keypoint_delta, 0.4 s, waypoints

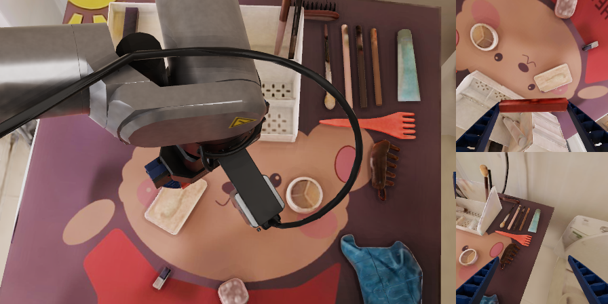R 315 632 179, -19 59 78, 96 -4 26, 101. L -23 680 207, -1 100 -1, -81 -1 -59, 92. Camera 802, 0 95 30, 100 0 0

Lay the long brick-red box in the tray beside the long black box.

L487472521511501497488499509
